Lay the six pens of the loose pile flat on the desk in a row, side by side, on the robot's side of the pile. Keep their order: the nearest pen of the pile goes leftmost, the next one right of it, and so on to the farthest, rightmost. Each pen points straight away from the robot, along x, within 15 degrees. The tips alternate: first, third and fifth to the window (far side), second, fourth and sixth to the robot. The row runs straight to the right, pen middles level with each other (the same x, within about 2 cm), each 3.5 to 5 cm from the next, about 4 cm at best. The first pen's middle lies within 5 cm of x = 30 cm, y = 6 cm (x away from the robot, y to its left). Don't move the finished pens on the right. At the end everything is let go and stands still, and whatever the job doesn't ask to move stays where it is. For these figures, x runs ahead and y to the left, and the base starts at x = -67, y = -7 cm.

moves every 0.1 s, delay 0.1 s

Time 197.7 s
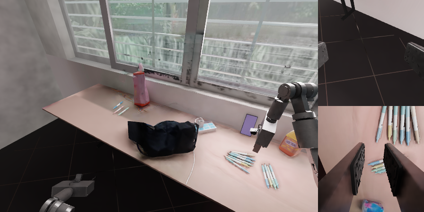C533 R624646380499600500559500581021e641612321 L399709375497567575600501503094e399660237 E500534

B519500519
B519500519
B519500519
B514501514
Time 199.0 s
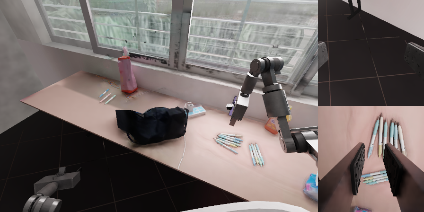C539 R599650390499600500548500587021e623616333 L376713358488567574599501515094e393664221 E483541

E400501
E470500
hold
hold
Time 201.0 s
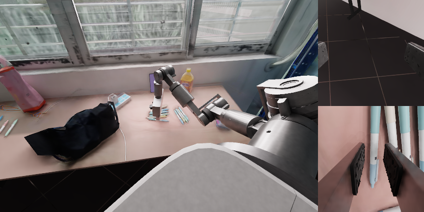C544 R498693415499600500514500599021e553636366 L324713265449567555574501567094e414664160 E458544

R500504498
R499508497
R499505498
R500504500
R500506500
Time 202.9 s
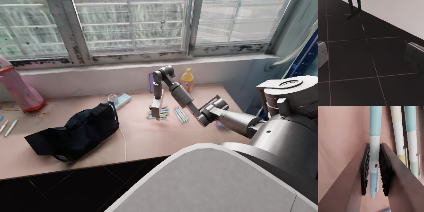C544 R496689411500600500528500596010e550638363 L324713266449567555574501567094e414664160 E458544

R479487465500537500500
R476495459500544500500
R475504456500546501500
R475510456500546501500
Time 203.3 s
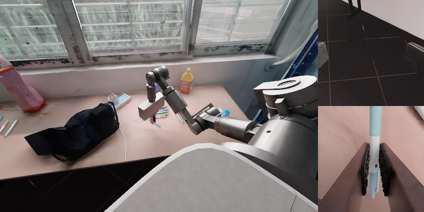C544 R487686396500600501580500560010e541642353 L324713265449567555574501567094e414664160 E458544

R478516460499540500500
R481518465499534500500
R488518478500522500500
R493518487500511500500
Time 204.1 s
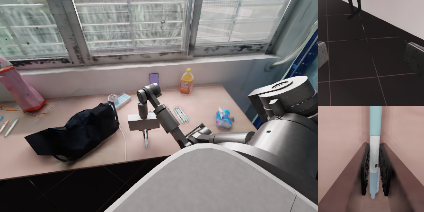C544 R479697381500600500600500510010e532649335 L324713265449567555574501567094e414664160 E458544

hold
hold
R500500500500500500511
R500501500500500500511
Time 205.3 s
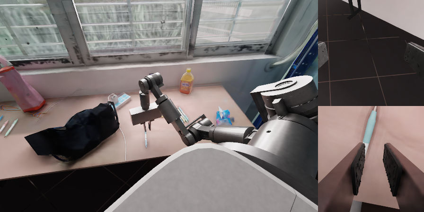C544 R483685390500600499586501551021e536643348 L324713265449567555574501567094e414664160 E458544

R520495542500454500500
R520500544500452500500
R519505541501455500500
R518508538501459500500
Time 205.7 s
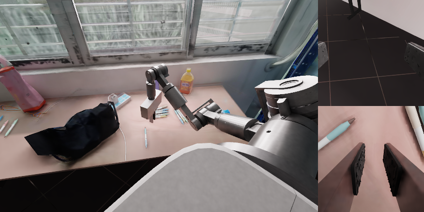C544 R491685407500600499531501595021e546637363 L324713265449567555574501567094e414664160 E458544

R515511531500467500500
R512512525500474500500
R507513514500484500500
R504512507500494500500
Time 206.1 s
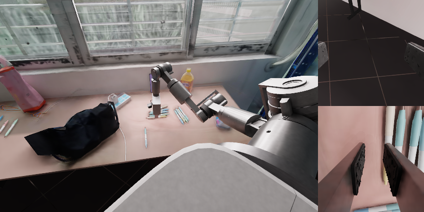C544 R496691417500600500492500600021e552633369 L324713265449567555574501567094e414664160 E458544

R501508502
R500505500
R500503500
hold
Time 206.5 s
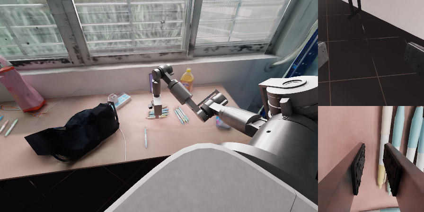C544 R496693418499600500490500599021e552633369 L324713265449567555574501567094e414664160 E458544

hold
hold
R500505501
R501510501
R501510500
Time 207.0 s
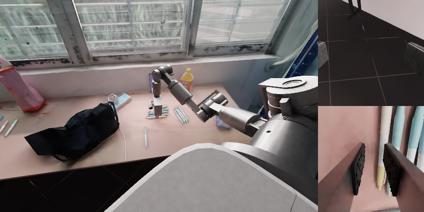C544 R496695418499600500490500599021e553633369 L324713265449567555574501567094e414664160 E458544

R500508500
R500504496
R501502493
R502502491
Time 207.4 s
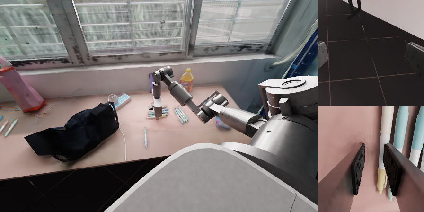C544 R496696418499600501490499599021e553634368 L324713265449567555574501567094e414664160 E458544

R501501489
R501500491
R501498496
R501493499
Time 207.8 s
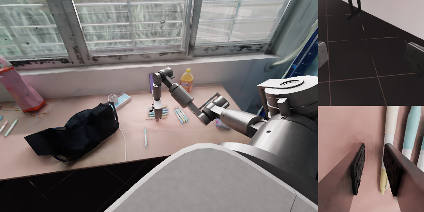C544 R496696415499600500490499599021e554636367 L324713265449567555574501567094e414664160 E458544

R500488501
R499491509
R498496515
R499499510
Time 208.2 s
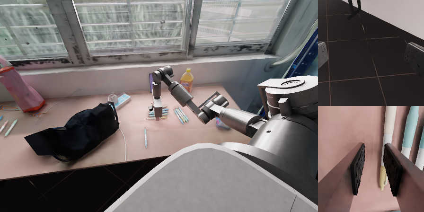C544 R496694417500600499490501599021e553634368 L324713265449567555574501567094e414664160 E458544

R500499503
hold
hold
R500503502
R500506503
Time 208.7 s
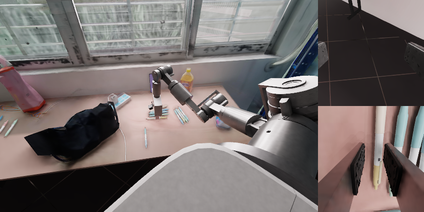C544 R496694418499600499490501599021e553633369 L324713265449567555574501567094e414664160 E458544

R500507501
R500507500
R500507500
R500508500
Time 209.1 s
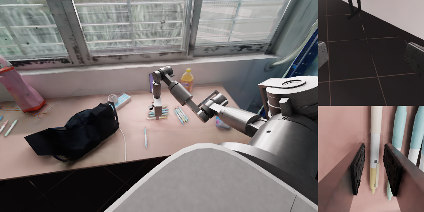C544 R496697419499600500490500599021e553634369 L324713265449567555574501567094e414664160 E458544

R500504500500500500486
R500501500500500500486
hold
hold
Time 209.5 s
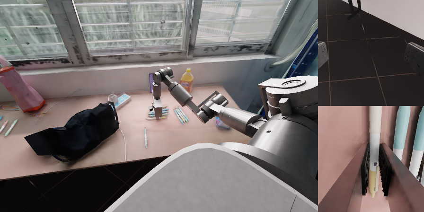C544 R496698419499600500490500599010e553634368 L324713265449567555574501567094e414664160 E458544

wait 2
R500496500
R500493500
R499486498500498500500
R499481496500495500500
R498479489500485500500
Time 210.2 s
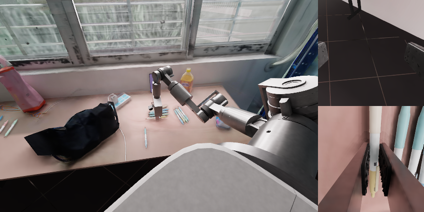C544 R496693417500600499486501599010e553633369 L324713265449567555574501567094e414664160 E458544

R497479482500476500500
R495485473500466500500
R493490467500459500500
R493497464500455500500
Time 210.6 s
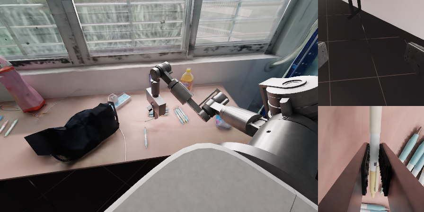C544 R493686407499600500441500580010e555634369 L324713265449567555574501567094e414664160 E458544

R493502462500452500500
R494508462500454500500
R494513463500456500500
R495516469500463500500
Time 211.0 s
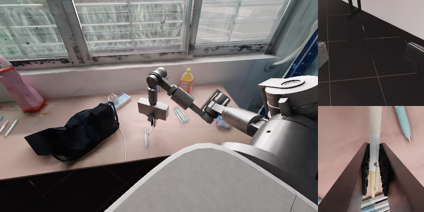C544 R490689391499600500403499522010e559636368 L324713265449567555574501567094e414664160 E458544

R496517475500470500500
R497517484500481500500
R498516491500490500500
R500511496500496500500
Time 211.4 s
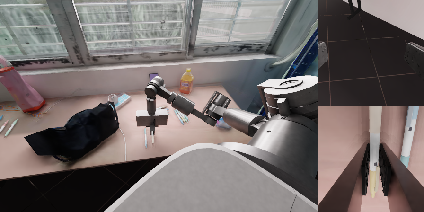C544 R489696384499600500400499491010e561638366 L324713265449567555574501567094e414664160 E458544

R500507499
R500503500
hold
hold
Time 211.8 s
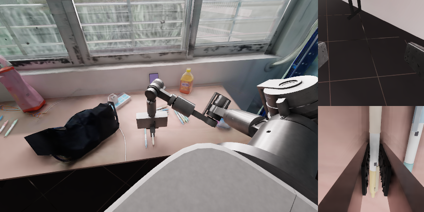C544 R489697384499600500400499491010e561639366 L324713265449567555574501567094e414664160 E458544

hold
R500500500500500500512
R500501500500500500512
R500496500
R500491500
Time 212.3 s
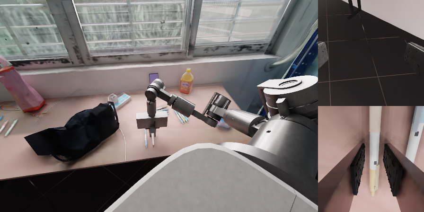C544 R489697384500600499400499491021e561638366 L324713265449567555574501567094e414664160 E458544

R501484504500504500500
R502478508500508500500
R503476519500518500500
R505476527500528500500
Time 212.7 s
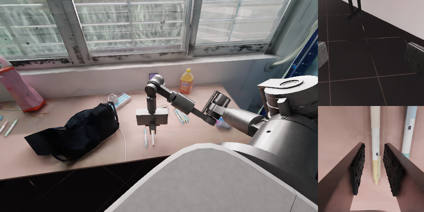C544 R490689387500600499400500505021e560636368 L324713265449567555574501567094e414664160 E458544

R508482536500537500500
R509488541500542500500
R510495544500545500500
R510500546500547500500
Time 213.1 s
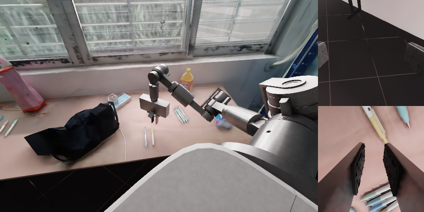C544 R494684403500600499422500562021e557633371 L324713265449567555574501567094e414664160 E458544

R509506544500545500500
R509509540500542500500
R507512532500533500500
R505513526500526500500
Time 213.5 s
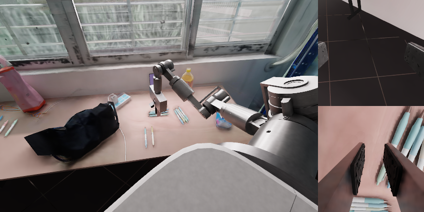C544 R498688421500600499472500596021e554630372 L324713265449567555574501567094e414664160 E458544

R503512515500516500500
R501511507500506500500
R500509502
R500506501
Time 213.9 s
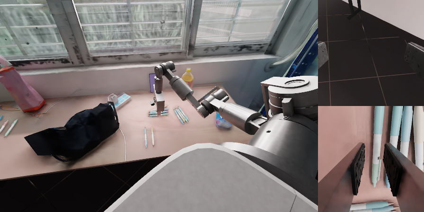C544 R499692425499600499487501599021e553630372 L324713265449567555574501567094e414664160 E458544

R500503500
Re497503496
Re497502497
hold
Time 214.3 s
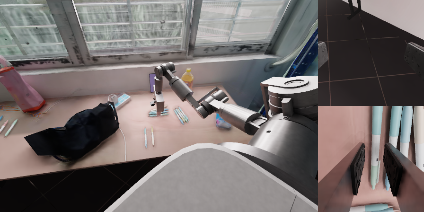C544 R499693425499600500487500599021e552630372 L324713265449567555574501567094e414664160 E457544

hold
hold
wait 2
R501503499
R502506498
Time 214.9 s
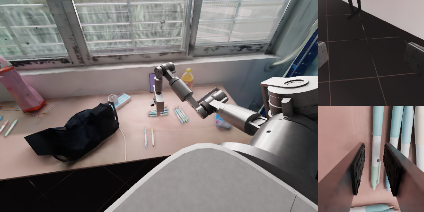C544 R499694425499600499487501599021e552630371 L324713265449567555574501567094e414664160 E457544

R502507498
R500507499
R500508500
R500508500
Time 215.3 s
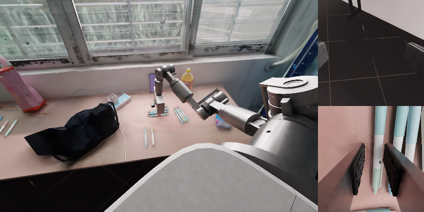C544 R499697425499600500487500599021e553631371 L324713265449567555574501567094e414664160 E457544

R500504500500501500486
R500501499500501500486
hold
hold
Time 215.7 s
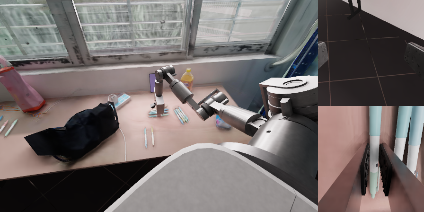C544 R499698424499600500488500599011e553632370 L324713265449567555574501567094e414664160 E457544

hold
R500500500500500500504
R500496500
R500493500
R500486498500502500500
R500481496500505500500
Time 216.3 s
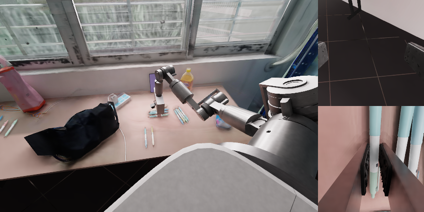C544 R499695423500600499489501599011e553632370 L324713265449567555574501567094e414664160 E457544

R499479486501515500500
R500479477501525500500
R501486467500534500500
R501491461499541500500
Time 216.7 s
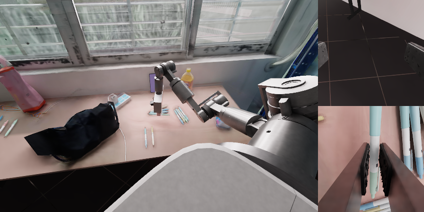C544 R499686415499600501525499597011e552636366 L324713265449567555574501567094e414664160 E457544

R501498455499545500500
R500503453500548500500
R500510453500547500500
R500514455500544500500
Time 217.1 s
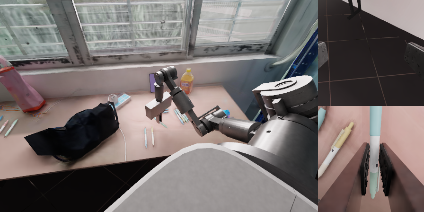C544 R499687396500600501583500556011e549645352 L324713265449567555574501567094e414664160 E457544

R500517462499537500500
R500518468499531500500
R500517479500519500500
R500516488500509500500
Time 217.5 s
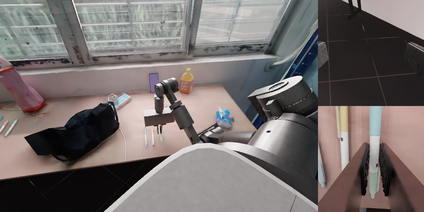C544 R499694383500600500599500514011e546652338 L324713265449567555574501567094e414664160 E457544

R500512495500504500500
R500507499
R500503500
hold
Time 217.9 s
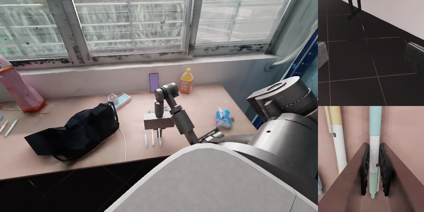C544 R499697382500600501599500511011e546654334 L324713265449567555574501567094e414664160 E457544

hold
hold
R500500500500501500514
R500500500500500500511
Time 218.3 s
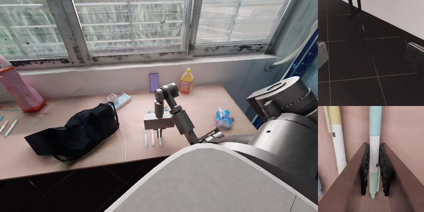C544 R499698382500600500599500510018e546654334 L324713265449567555574501567094e414664160 E457544

R500495501
R500491500
R500485504500496500500
R500479509500491500500
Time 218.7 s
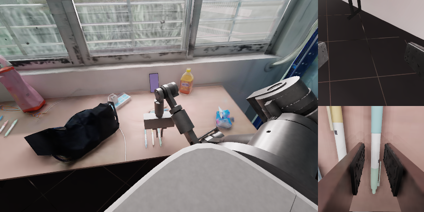C544 R499694382500600500599500513022e546653337 L324713265449567555574501567094e414664160 E457544

R500476521500480500500
R500476530500471500500
R500481540500463500500
R500487546500456500500
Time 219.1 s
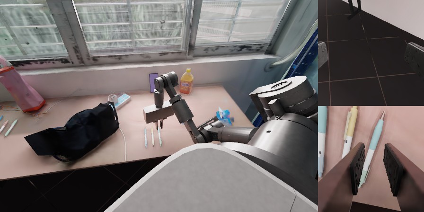C544 R499686394500600499585500553021e547646350 L324713265449567555574501567094e414664160 E457544

R501493551500453501500
R501499553500451501500
R501504550501454500500
R500507547501457500500
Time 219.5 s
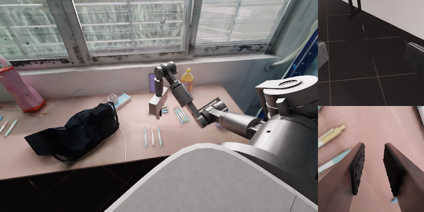C544 R499686414499600499527501596021e551635366 L324713265449567555574501567094e414664160 E457544

R500510538500465500500
R500512530500473500500
R500512517500485500500
R500511508500494500500
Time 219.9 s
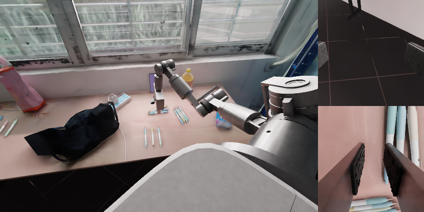C544 R499691427500600499486501599021e552628373 L324713265449567555574501567094e414664160 E457544

R500508503
R500505501
R500503500
hold
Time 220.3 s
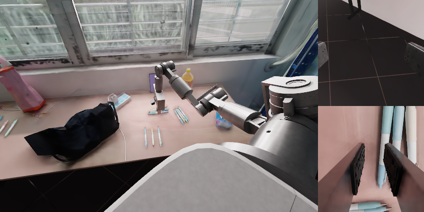C544 R499693428500600499484501599021e551628374 L324713265449567555574501567094e414664160 E457544

hold
hold
R500504500
R500509500501501500500
R500509500
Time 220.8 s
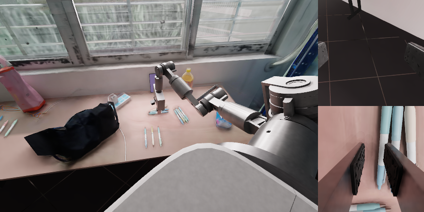C544 R499695428499600500484500599021e552628373 L324713265449567555574501567094e414664160 E457544

R501508500
R501504497
R501502493
R502502491
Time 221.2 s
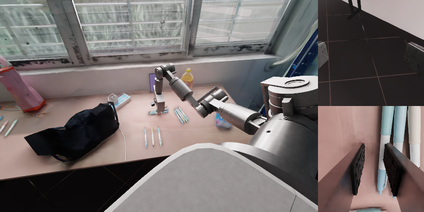C544 R499696428499600501484499599021e552630372 L324713265449567555574501567094e414664160 E457544

R502502489
R501500493
R501498496
R501492499
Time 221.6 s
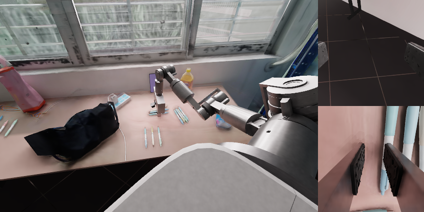C544 R499696425499600501484499599021e553631371 L324713265449567555574501567094e414664160 E457544

R501488501
R499492509
R497496515
R498498510
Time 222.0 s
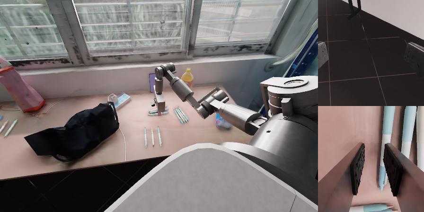C544 R499694427500600500484500599021e553630372 L324713265449567555574501567094e414664160 E457544

R499499503
hold
hold
R500503501
R500506501
